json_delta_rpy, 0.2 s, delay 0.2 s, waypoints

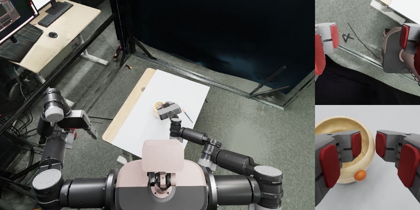R 679 -57 86, 71 11 -70, 29 -95 15, 29. L 339 422 288, 0 1 -100, -2 -100 -1, 105. Camera -110 19 1324, 54 -2 -84, -2 -100 1

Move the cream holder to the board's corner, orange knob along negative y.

{"right": {"position": {"x": -1.8, "y": -1.5, "z": -2.0}, "rotation": {"roll": -0.4, "pitch": -0.1, "yaw": 0.1}, "grip": 0.09}, "left": {"rotation": {"roll": 0.0, "pitch": 0.0, "yaw": -0.1}, "grip": 1.00}}
